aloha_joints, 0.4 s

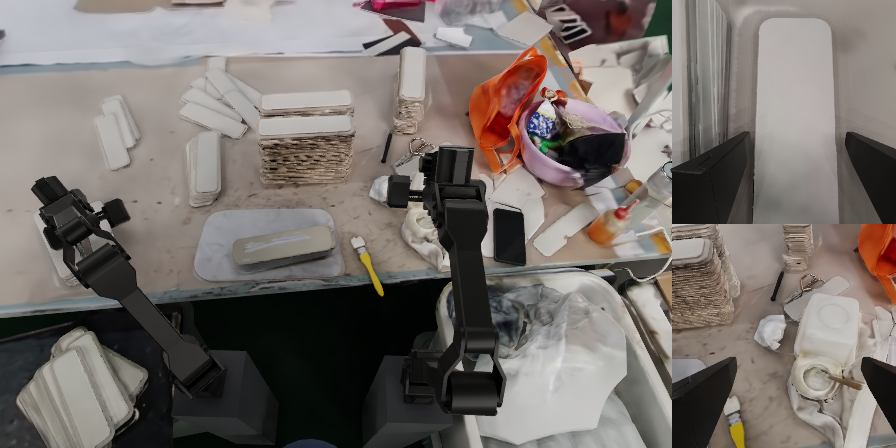R joints -1 70 73 -44 -1 1, 353 -229 269, 76 1 -65, -1 -100 -3, 86. L joints 47 127 93 -28 7 12, 377 600 19, 41 26 -87, 54 -84 0, 66. Camera -180 -38 947, 54 0 -84, 3 -100 2
[0.812, 2.216, 1.631, -0.493, 0.121, 0.217, 0.76, -0.014, 1.219, 1.274, -0.760, -0.021, 0.021, 1.00]

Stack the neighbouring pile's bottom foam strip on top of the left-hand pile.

[0.814, 2.222, 1.620, -0.476, 0.121, 0.217, 0.76, -0.014, 1.219, 1.274, -0.760, -0.021, 0.021, 1.00]
